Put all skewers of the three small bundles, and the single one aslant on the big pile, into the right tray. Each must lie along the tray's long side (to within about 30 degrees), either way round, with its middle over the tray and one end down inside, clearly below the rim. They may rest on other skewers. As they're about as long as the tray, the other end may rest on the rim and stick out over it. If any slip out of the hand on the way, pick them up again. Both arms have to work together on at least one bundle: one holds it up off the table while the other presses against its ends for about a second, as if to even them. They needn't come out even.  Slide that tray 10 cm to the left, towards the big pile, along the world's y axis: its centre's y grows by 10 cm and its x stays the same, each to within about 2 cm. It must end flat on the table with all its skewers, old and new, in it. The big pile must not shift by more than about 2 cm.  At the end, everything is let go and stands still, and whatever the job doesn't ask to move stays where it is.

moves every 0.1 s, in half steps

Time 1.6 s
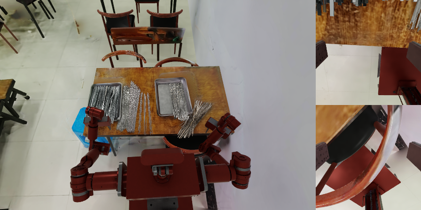C560 R600808362500600497577499436094e576782330 L396803373500600502600500507094e395777329

L511490511506504498495
L523480521512506499495
L536466536520510497488
L545456547526514496489
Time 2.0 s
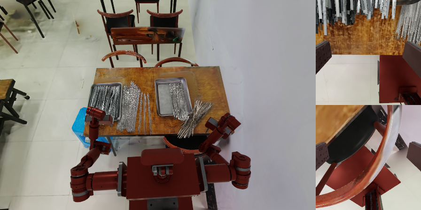C560 R600808362500600497577499436094e576782330 L401798379502599514600498501083e397776330

L551452551528516496485
L551452551528516496488
L551452551530516496485
L553452551530514496488
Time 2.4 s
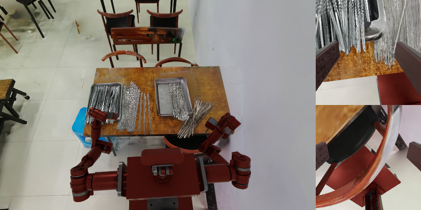C560 R600808362500600497577499436094e576782330 L412788390507593535599497488063e400775333

L551454551528514496485
L551454549528516498488
L540462539522512497490
L530472528516508497493e530498502
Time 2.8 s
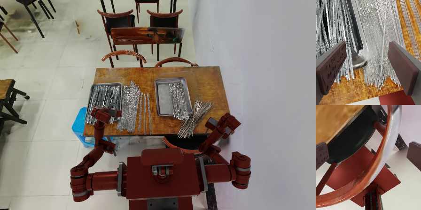C560 R600808362500600498577499436094e576782330 L421779400513585550597499478047e405774334

L515486513508504498500e512498501
L506496502e496498502
Le488498501
hold
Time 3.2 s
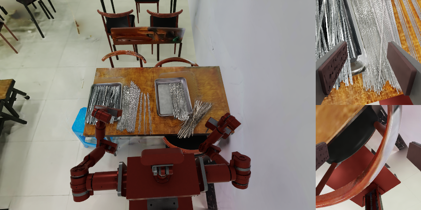C560 R600808362500600498577499436094e576782330 L423778401514584552597499477046e408774334

hold
Le490498501
L504508502e502504496
L513526515502500498500e503516486
L524548532504502496500e502530472
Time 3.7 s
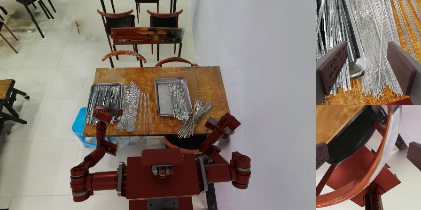C560 R600808362500600498577499436094e576782330 L425781404515583554597498476046e408776331

L534570540506504498500e502538460
L540584540508504498500e503544452
L542592535508506498500e503546446
L540592529508506498500e505542444
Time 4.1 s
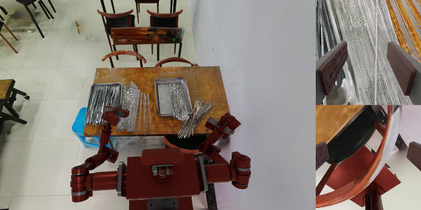C560 R600808362500600498577499436094e576782330 L433798413518579559596499472046e409785322

L539586518508506498500e505536448
L532568508506506500500e503528458
L520542501e502516474
L508516500e501506490
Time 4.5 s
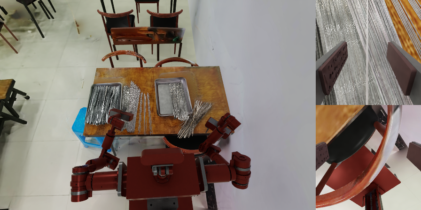C560 R600808362500600498577499436094e576782330 L438811415519577561595501469046e409790315

hold
hold
hold
hold
L500502500500500498471
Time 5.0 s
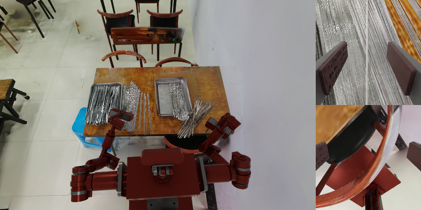C560 R600808362500600498577499436094e576782330 L439811415520577561595501469038e409790315

L500502502502500498471
L502502504500500500485
L502502504e479496509
L502498504e475496509
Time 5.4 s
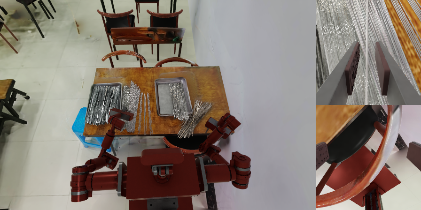C560 R600808362500600498577499436094e576782330 L439811416520577561595500469018e408790315

L500500504
L502500504
L502500504
L502500504
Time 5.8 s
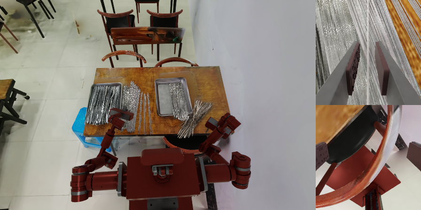C560 R600808362500600498577499436094e576782330 L439811417519577561595501469017e406789316

L502502504e486498503
L502502504e484498503
L500500506
L502500506
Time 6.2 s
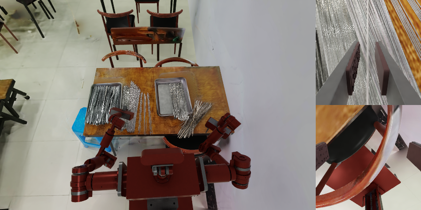C560 R600808362500600498577499436094e576782330 L439811418519577561595501469017e405788317

L502500504
L502500504
L502500504
L502500504
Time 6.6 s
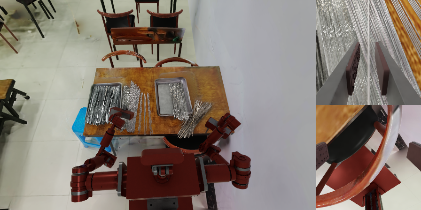C560 R600808362500600498577499436094e576782330 L439811419519577561595501469017e405788318

L502500504e488498501
L502500504502500500500e486498501
L500502504
L502502504
